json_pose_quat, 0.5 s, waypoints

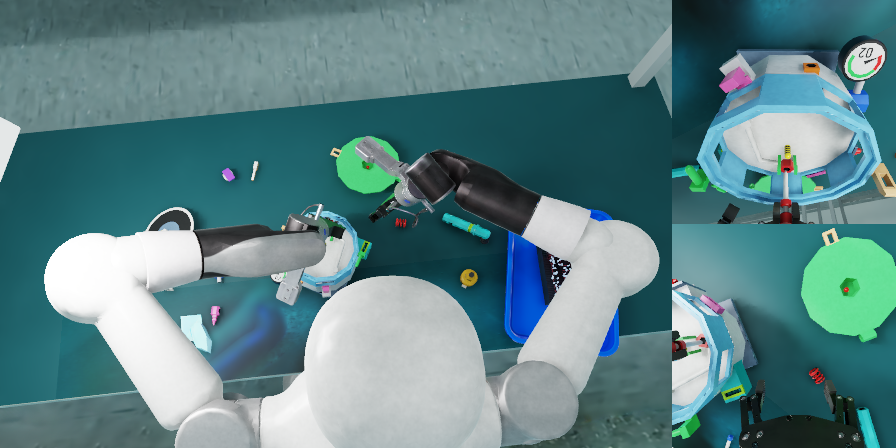R 466 -92 159, 22 23 -95, 64 -77 -4, 69. L 425 40 180, 43 -25 -87, 49 87 0, 13. Camera 8 51 1260, 36 -2 -93, -9 -100 -1
{"right": {"position": [0.466, -0.092, 0.159], "rotation": [0.075, -0.929, -0.331, -0.145], "gripper": 0.069}, "left": {"position": [0.425, 0.040, 0.180], "rotation": [0.248, 0.247, 0.934, -0.067], "gripper": 0.013}}

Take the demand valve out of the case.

{"left": {"position": [0.391, 0.049, 0.271], "rotation": [0.114, 0.033, 0.986, -0.114], "gripper": 0.000}}
